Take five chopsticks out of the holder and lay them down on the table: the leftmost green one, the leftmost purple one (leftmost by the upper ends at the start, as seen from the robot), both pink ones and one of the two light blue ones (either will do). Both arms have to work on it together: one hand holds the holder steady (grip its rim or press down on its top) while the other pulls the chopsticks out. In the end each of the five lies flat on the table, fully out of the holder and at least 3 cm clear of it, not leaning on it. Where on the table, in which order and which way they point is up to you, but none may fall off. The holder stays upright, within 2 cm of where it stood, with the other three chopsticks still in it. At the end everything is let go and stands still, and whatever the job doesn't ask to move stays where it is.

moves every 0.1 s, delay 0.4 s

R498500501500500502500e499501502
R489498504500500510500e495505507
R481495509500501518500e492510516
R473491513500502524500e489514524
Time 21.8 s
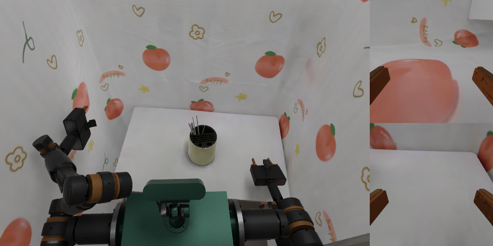C555 R595770384498538592600502502072e605778249 L390696404498538593496592462072e441626298

R465487517499501530500e486517532
R457483519498499535500e484517539
R450476519497497537500e483516543
R444472516496495537500e482514546
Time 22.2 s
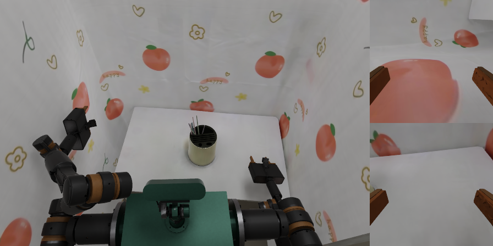C555 R591769387493538592598521499072e603781254 L390696404498538593496592462072e441626298

R441465513496493536500e481511547
R440463507493491534500e481508548
R443460502493490531500e483505548
R446460498493489527500e483501544
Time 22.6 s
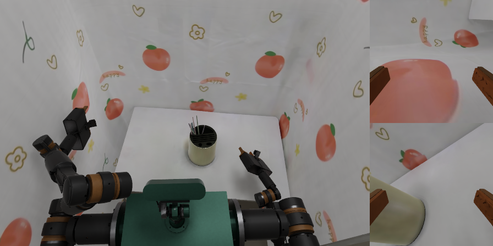C555 R572762395473535590574567497072e596787271 L390696404498538593496592462072e441626298

R453465494493489521500e485499539
R461470491494490516500e488498531
R470476491496491512500e491497522
R482485493498494507500e494498512
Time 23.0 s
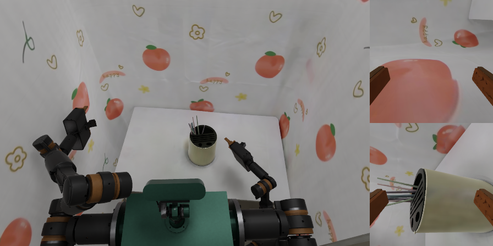C555 R548748397447525581534594493072e589790291 L390696404498538593496592462072e441626298

R493494496500498503500e497499503
R497498497
R497499497
R497499497
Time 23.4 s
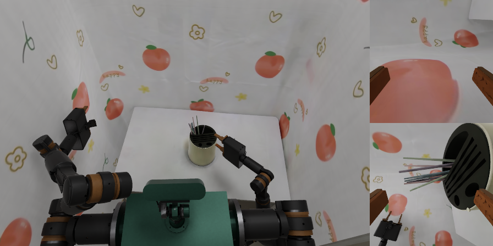C555 R534737395432519571514598487072e585790303 L390696404498538593496592462072e441626298

R497498497
R498499498
R499499499
hold
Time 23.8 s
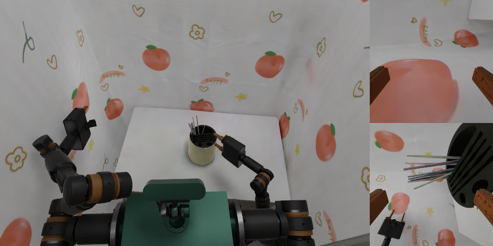C555 R533735395432518571513598488072e584790304 L390696404498538593496592462072e441626298

hold
L501500501e500500501
L503502502500502502500e500500502
L507504504499505504500e499500505
L511506507499506506500e498500507
L515507509499508508500e498500508
L519509509498511509500e498500511
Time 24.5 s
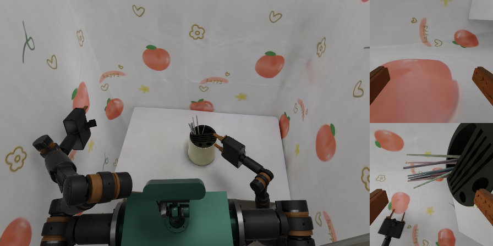C555 R533735394431518571513598488072e584790304 L390696404499538593495593462072e441626298

L521510511498513510500e497500514
L524512512499514511500e496501516
L527515512500515512500e496501517
L531517512500517512500e496502519
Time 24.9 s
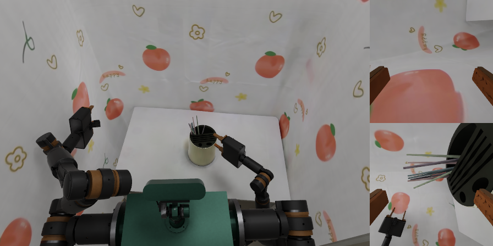C555 R533735394431518571513598488072e584790304 L395698407504540592482591462072e440626301

L533518511500519513500e496503521
L534518511502520513500e496503521
L537520510503521513500e495504523
L539522507503521513500e495505523
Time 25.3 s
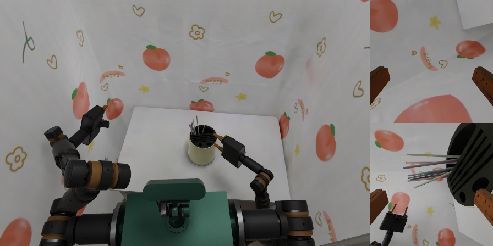C555 R533735394431518571513598488072e584790304 L406704412518543589458585468072e438626308

L540521505504522512500e495506523
L542521504506523511500e494508525
L542522502507523510500e494509526
L543521500508523509500e494510526
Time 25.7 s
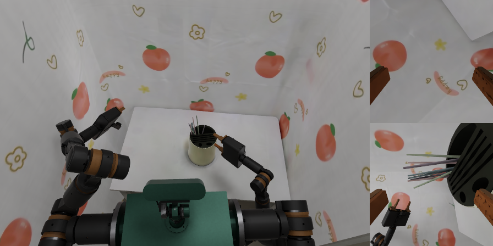C555 R533735394431518571513598488072e584790304 L421711417535546582434574487072e436628317

L543520498510523508500e494511526
L542519496511523507500e494513527
L541518494512522505500e494514526
L539515493513521504500e494515525
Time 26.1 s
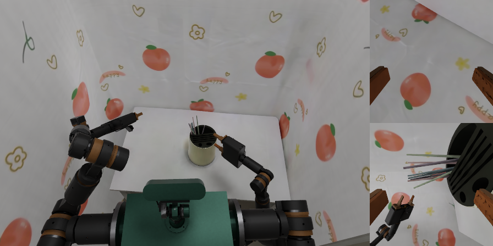C555 R533735394431518571513598488072e584790304 L440720419554546570423560520072e433631327

L538514492514520502500e494516525
L536512490515519501500e494517524
L534512489515518500500e494517523
L532509490515516499500e494517522
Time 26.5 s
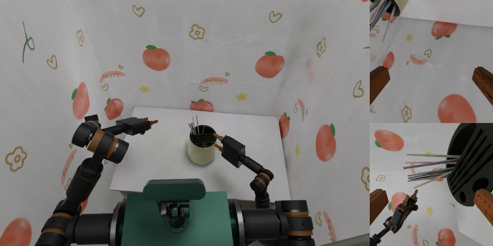C555 R533735394431518571513598488072e584790304 L458727418572541556430545556072e431636338

L530507490515514498500e495517520
L527505489515513497500e495518519
L524504489514512496500e495518518
L522503491514510496500e495518516
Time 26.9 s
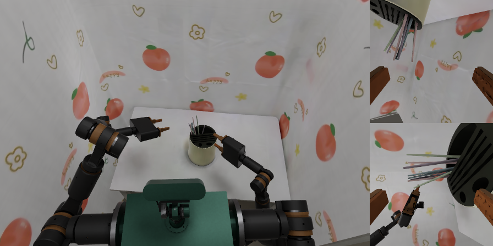C555 R533735394431518571513598488072e584790304 L473731414585532542450526582072e428643348

L519502492514508496500e496516514
L517501492513507495500e496516513
L515500493511506495500e496515512
L512500494510504496500e497513510
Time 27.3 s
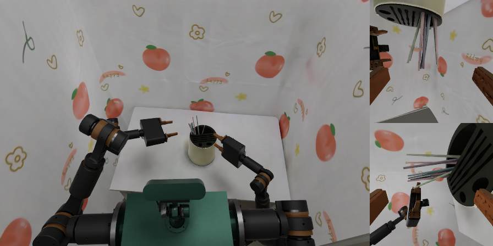C555 R533735394431518571513598488072e584790304 L485733410593520531468506594072e426650355

L510499495509503496500e498511508
L508499495507503496500e498510507
L506500497506502497500e498508506
L504500498504501498500e499506504
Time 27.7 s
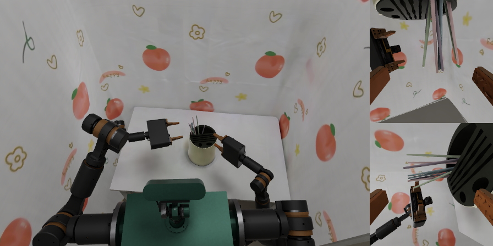C555 R533735394431518571513598488072e584790304 L492733407597509523478489597072e424656361

L503500499e499503502
Le500501501
hold
hold
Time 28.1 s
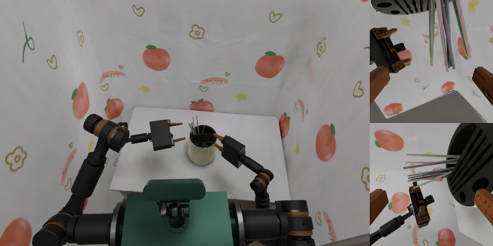C555 R533735394431518571513598488072e584790304 L495733405598502520480480596072e423660363

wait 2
R496505502500500500460 L501500500501500500460
R493509504500501500460 L503500501501500500460
R492512505499501500460 L504500501500500500460
R492511505499500500460 L504499501500500500460
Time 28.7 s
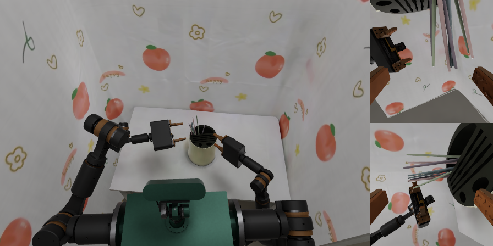C555 R533735394431518571513598488072e584790304 L495732405598501520481479596072e423660364

R493510505500500500460 L504500501500500500471
R494511504500501500472 L503500500500500500483
R495512503500501500483 L503500500500500500494
R495512502500500500494 L503500501
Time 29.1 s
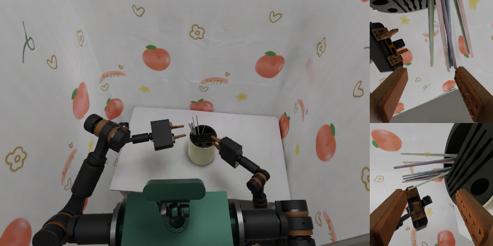C555 R530739396432518571512598487035e582790300 L496732406598501520480478596034e423660364

R496511502 L502499501
R497510502 L502499501
R497508502499501499500 L503500500
R497507502 L502500500
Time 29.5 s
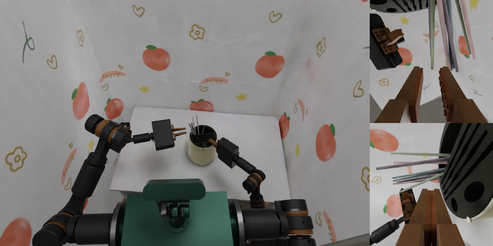C555 R528743398433517572512599488000e581790296 L497732406598501520480478596013e424661363

R497506502 L501500501
R499505501 L502500501
R500504500 L504500500
R500503500 L504500500
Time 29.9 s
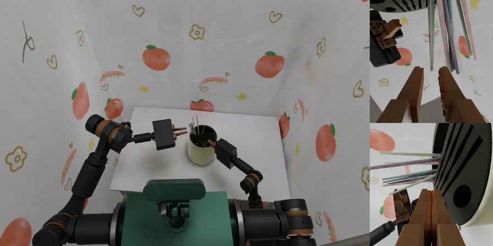C555 R526747398433518572513598487000e580790293 L498732406598501520480478596012e424661363

R500504500 L505500501
R500503500 L505500501
R499503500 L504500500
R500503500 L504500500
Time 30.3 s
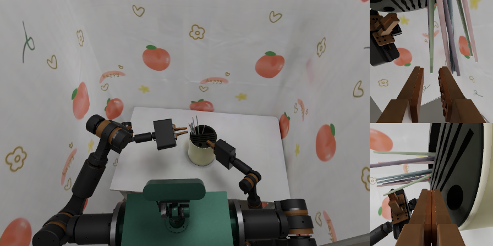C555 R525749399433518572513598487000e580790292 L499732406598501520480478596012e425661363

R500502500 L503500501
R500502500 L503500501
L503500501
R500502500 L503499500
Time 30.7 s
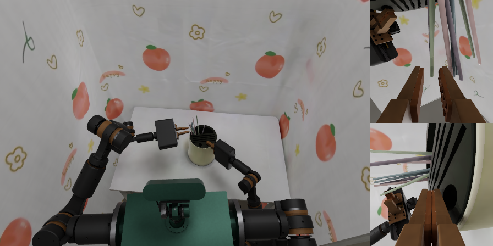C555 R525750399433518572513598487000e580790291 L501732407598501520480478596012e426661363

L502500500
R500502500 L502500500
R500502500 L503500500
R500502500 L503500500
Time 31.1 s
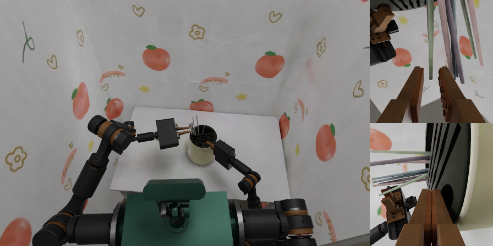C555 R525750399433518572512598487000e580790290 L502732407598501520480478596012e426661363

R500502500 L502500501
R500503500 L502500501
R500503500 L503500500
R500503500 L503500500
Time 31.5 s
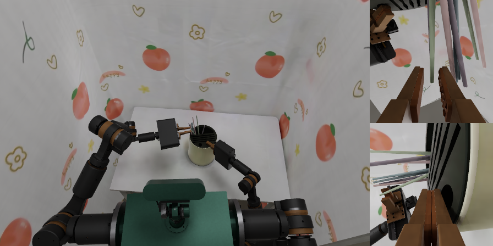C555 R525750399433517572512599488000e581790289 L503732407598501520480478596012e427662363

R500503500
R500502500
R500502500
R500502500
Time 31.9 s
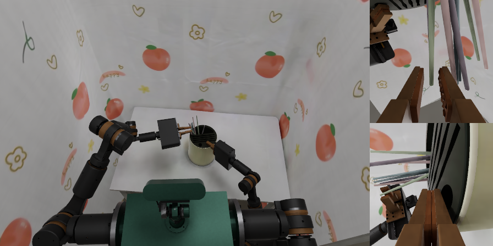C555 R525750399433516572511599488000e581790289 L504732408598501520480478596012e427662363

R499502500
R499502500
R500503500
R500502500
R500502500
R500502500
R500502500
R499502500
R500502500
R500502500
R500502500 L500500500500500500488
R500503500 L500500500500500500488
R499502500
R500502500
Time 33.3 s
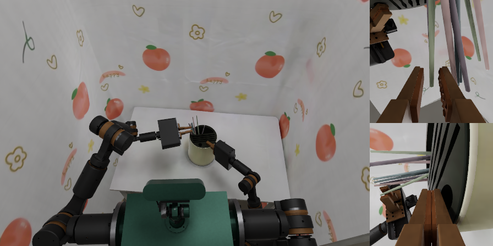C555 R525750399433516572511599488000e581790289 L505732408598501520480478596012e427662363

R500502500
R500502500
R500502500 L499494499
R499502500 L497488497
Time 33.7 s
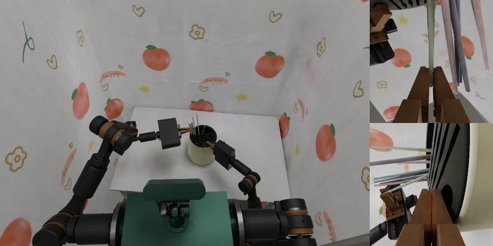C555 R525750399433516572511599488000e581790289 L505732408598501520480478596002e427662363

R499502500 L496486496
R500502500 L497486497
R500503500 L497487497
R500502500 L496486497
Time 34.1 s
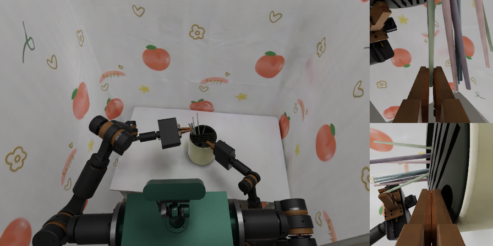C555 R525750399433516572511599488000e581790289 L505731407598501520481478596002e427661362

L497488497
R500502500 L497488497
R500503500 L497487497
R500503500 L497486497
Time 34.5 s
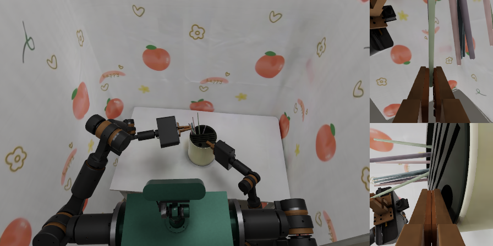C555 R525750399433516572511599488000e581790289 L503725406598501520481478596002e427655359

R500502499 L497486496
L496486496
R499502500 L496486497
R500502500 L497488498
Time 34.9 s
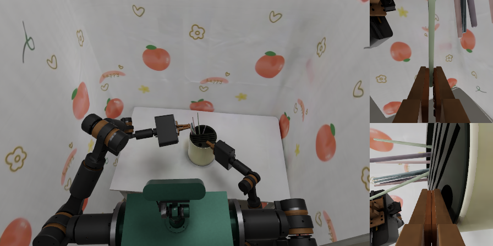C555 R525750399433516572511599488000e581790289 L502720404598501520481478596002e426651356

R500502500 L497488497
R499502500 L497487496
R500502500 L497487497
R500502500 L497486497
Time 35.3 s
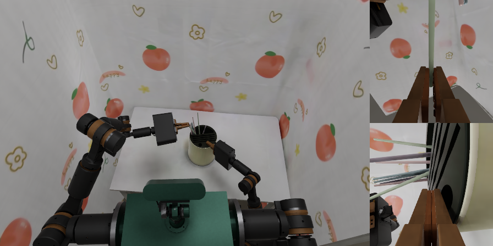C555 R525750399433516572511599488000e581790289 L501714403598501520481478596002e425646353

R500502500 L497486497
R500502500 L496486496
R500502500 L497488497
R500502500 L497488497
